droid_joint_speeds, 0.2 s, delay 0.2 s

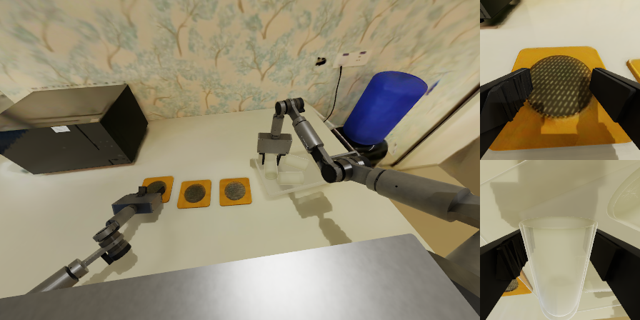R joints 153 -93 -67 -45 -6 103 22, 594 -223 63, -1 0 -100, -22 -98 0, 62. L joints 93 93 -66 -93 39 43 -63, 528 344 25, 81 -7 -58, -8 -100 0, 72. Base. Head -8 49. Camera 85 -9 683, 65 -8 -75, -13 -99 -1

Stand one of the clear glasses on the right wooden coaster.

[0.06, 0.02, 0.00, -0.09, 0.00, 0.16, -0.01, 0.32, 0.14, -0.01, 0.13, -0.09, 0.17, 0.05, -0.16, 0.00, 0.000, 0.000, 0.00, 0.00, 0.00]
